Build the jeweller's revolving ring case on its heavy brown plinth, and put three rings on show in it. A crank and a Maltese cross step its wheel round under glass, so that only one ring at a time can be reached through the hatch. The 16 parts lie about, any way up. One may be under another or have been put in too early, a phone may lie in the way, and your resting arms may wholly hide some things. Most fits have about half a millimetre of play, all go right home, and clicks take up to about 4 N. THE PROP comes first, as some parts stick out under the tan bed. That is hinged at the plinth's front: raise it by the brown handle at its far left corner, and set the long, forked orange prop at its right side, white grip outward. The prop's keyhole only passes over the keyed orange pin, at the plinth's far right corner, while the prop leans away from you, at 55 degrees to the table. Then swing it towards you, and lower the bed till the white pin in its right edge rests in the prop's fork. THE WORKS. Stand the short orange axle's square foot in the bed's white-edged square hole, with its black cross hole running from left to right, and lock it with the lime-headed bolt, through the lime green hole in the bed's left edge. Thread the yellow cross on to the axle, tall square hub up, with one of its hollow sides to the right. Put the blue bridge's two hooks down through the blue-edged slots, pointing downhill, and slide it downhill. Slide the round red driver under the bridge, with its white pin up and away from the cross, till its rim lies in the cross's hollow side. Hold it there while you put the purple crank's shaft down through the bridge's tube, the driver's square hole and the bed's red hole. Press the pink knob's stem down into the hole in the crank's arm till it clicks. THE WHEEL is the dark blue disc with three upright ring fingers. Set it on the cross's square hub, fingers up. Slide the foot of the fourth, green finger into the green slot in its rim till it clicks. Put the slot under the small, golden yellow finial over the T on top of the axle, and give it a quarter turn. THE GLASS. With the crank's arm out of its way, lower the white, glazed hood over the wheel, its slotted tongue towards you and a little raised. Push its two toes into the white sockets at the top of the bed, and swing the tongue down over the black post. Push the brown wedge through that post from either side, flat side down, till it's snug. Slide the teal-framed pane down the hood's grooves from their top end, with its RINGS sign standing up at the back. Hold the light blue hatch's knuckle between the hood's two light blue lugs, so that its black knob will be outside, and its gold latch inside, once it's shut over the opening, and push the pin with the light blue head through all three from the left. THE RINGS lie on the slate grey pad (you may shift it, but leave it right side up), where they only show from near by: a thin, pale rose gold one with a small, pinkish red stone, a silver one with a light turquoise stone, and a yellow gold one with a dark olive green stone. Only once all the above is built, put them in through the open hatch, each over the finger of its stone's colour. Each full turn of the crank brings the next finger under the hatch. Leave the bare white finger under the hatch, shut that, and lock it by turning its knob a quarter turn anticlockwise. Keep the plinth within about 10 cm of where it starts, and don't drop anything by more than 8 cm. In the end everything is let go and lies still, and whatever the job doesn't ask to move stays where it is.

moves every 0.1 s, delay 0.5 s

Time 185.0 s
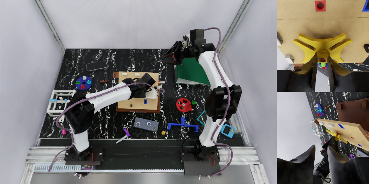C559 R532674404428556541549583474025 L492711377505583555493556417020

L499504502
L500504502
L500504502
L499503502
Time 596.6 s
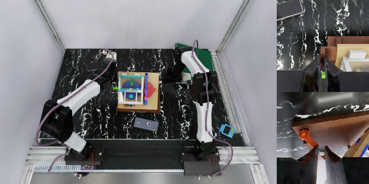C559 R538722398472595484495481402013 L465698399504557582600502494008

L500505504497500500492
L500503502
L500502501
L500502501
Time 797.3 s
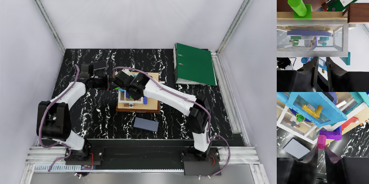C559 R502696364499582557577464553013 L473698384572558539504441581016

R505514509501503497500
R506514509501502497500
R505514509501502497500
R505514509501502497500
R505514509501503497500
R505514509501503497500
R505514509501503497500
R505514509501503497500
R505514509501502497500
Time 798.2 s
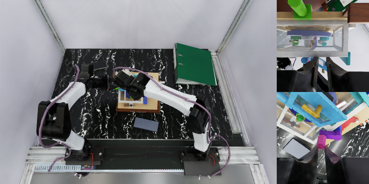C559 R502696364498582557577465553013 L473698384572558539504441581016

R505514509501502497500
R506510507501503497500
R506507505501503497500
R506505503501503497500
R505503502501503497500
R505501500501503496500
R505500499501503496500
R504499498501502497528
R504498497501502497529
R503498496500501498522
R502497495
R501495494
R500494493
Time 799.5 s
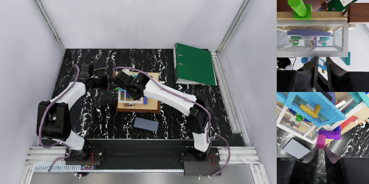C559 R503696364500582558577463552018 L473698384572558539504441581016

R499494494
R499495494
R499496494
R499497494
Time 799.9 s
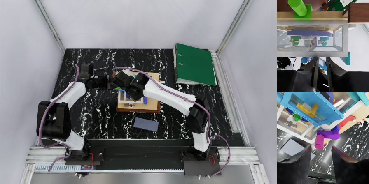C559 R503696364501581558577462551040 L473698384572558539504441581016

R499497494
R498497494
R498497495
R498497497
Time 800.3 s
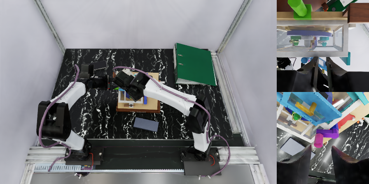C559 R503695364502582558577462551040 L473698384572558539504441581016

R499499498
R499500498
hold
hold
hold
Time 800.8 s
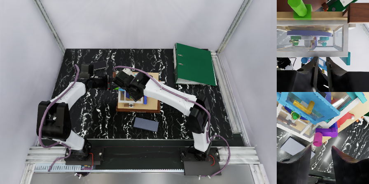C559 R504694364502582558578462550040 L473698384572558539504441581016

hold
R499501500
R498502499
R498502498
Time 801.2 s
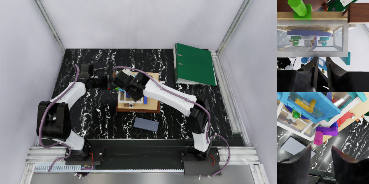C559 R504694363502582558578462550040 L473698384572558539504441581016

R497503498
R497503498
R498504499
R499504501
R500505502
R500506503
R500507504
R500509505
R500510505
